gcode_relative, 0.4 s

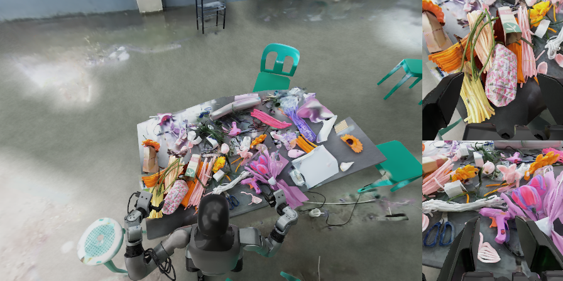R 244 -266 176, 80 47 -38, 50 -87 -3, 38. L 152 288 256, 75 -27 -61, -32 -95 3, 82. Camera -109 14 1199, 54 3 -84, 6 -100 0

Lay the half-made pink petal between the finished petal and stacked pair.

T1 G91 G1 X4.6 Y10.4 Z-18.9 A-5.6 B9.2 C11.0 S24.3
